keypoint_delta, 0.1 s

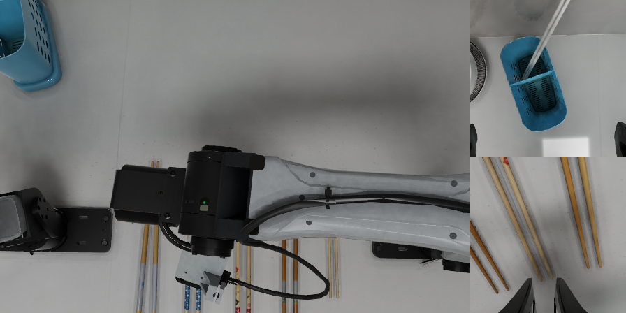R -16 597 31, 0 100 1, -96 0 30, 17. L -341 417 286, 3 89 45, 100 -1 -4, 98. Camera 712, -1 98 18, 100 1 0

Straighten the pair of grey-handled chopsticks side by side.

R474502476505500499495500499 L500500500
